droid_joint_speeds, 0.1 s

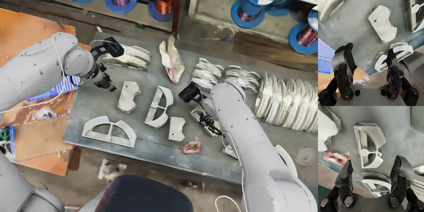R joints 47 -89 -62 -81 43 -22 50, 463 -92 189, 3 1 -100, 91 -42 2, 85. L joints 113 58 -98 -98 -53 -17 -45, 432 281 252, 11 -23 -97, -43 -89 16, 67. Camera 200 -4 1213, 22 9 -97, 37 -93 0

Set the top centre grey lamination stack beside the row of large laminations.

[-0.04, -0.06, 0.00, 0.01, 0.05, 0.13, 0.04, 0.29, 0.00, 0.00, 0.00, 0.00, 0.00, 0.00, 0.00, 0.44]
